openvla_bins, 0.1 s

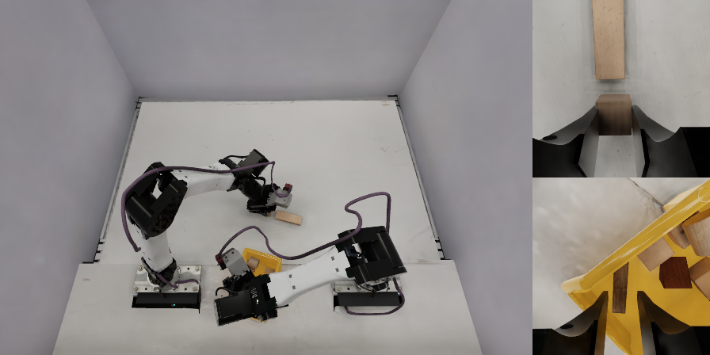R -59 338 849, -32 7 95, 81 -50 31, 29. L 5 107 988, 61 54 58, -29 83 -48, 30. Camera 964, -1 -48 -88

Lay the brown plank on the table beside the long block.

128 130 130 128 128 128 79 128 129 130 128 127 128 48
